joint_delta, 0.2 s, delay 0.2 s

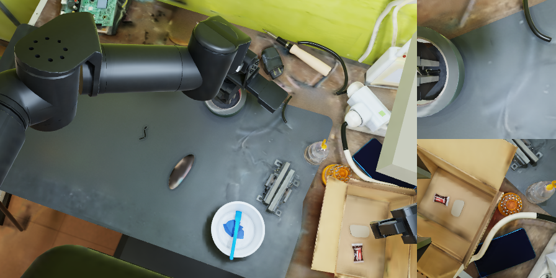R joints -78 -74 82 -115 -114 82 -31, 312 -323 179, 0 1 -100, 61 -79 0, 69. L joints -70 14 -100 -65 1 34 -61, 497 57 26, 0 0 -100, -95 31 0, 12. Camera 157 -23 873, 25 10 -96, 36 -93 0

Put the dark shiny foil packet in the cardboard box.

R500500500500500500500501 L476522503449502525479509
